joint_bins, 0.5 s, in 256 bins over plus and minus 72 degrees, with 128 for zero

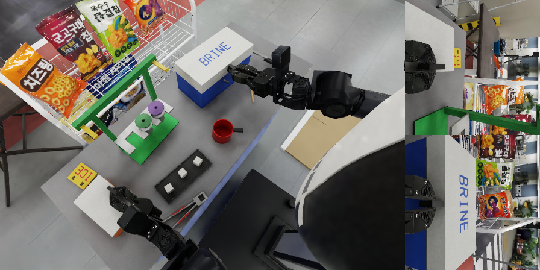R joints 30 -22 5 -129 -26 20 -27, 434 -272 132, 93 -12 -34, -13 -99 0, 12. L joints 22 14 0 -110 17 12 9, 472 289 65, 94 6 -34, 6 -100 0, 10. Camera 197 207 704, 26 -33 -91, -79 -62 0

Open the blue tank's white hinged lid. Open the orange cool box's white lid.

117 127 116 107 106 167 116 24 131 132 137 123 161 128 119 19
